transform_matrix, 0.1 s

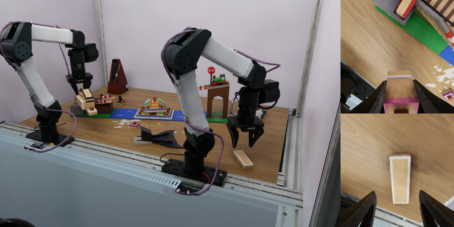R 140 -425 62, 1 3 -100, 52 -86 -2, 52. L 184 283 128, 1 -1 -100, 80 -59 1, 31. Camera -722 -550 503, 85 38 -37, 41 -91 0
right matrix: 0.855 0.518 0.011 0.140 0.518 -0.855 0.031 -0.425 0.025 -0.021 -0.999 0.062; gripper: 0.052
left matrix: 0.594 0.804 0.009 0.184 0.804 -0.594 -0.005 0.283 0.001 0.010 -1.000 0.128; gripper: 0.031

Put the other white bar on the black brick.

right matrix: 0.844 0.536 0.007 0.139 0.536 -0.844 -0.002 -0.430 0.004 0.005 -1.000 0.056; gripper: 0.053
left matrix: 0.595 0.804 0.009 0.184 0.804 -0.595 -0.005 0.283 0.001 0.010 -1.000 0.128; gripper: 0.018
